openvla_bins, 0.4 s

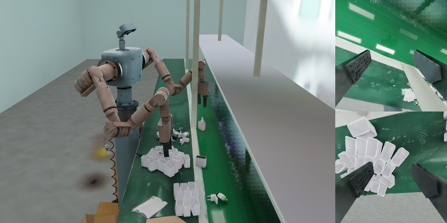R 2 208 1594, 8 92 38, -19 38 -90, 70. L 266 -57 2324, 6 94 32, 37 28 -89, 82. Camera 873, 0 -94 -34

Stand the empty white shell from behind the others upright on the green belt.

170 124 146 141 61 76 213 128 128 128 128 128 128 254
